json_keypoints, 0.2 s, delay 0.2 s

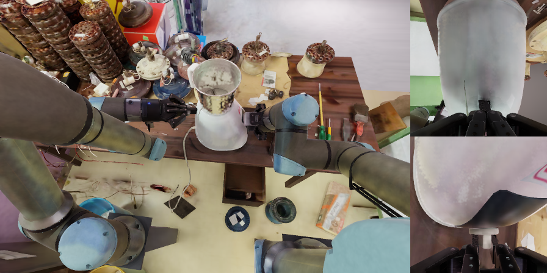R 455 -118 82, 38 22 -90, 91 11 41, 17. L 427 101 196, 23 -94 -25, 97 24 0, 0. Camera 66 -9 756, 43 10 -90, 11 -99 -6
{"right": {"points": [409.8, -144.3, 190.1, 438.4, -120.2, 74.6, 472.1, -116.3, 89.6]}, "left": {"points": [398.6, 213.5, 226.2, 436.6, 103.4, 195.7, 416.9, 98.5, 195.7]}}

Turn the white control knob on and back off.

{"right": {"points": [414.6, -145.5, 198.5, 428.8, -123.0, 78.3, 479.5, -117.6, 97.7]}, "left": {"points": [398.7, 213.6, 226.3, 436.7, 103.5, 195.7, 417.2, 98.6, 195.7]}}
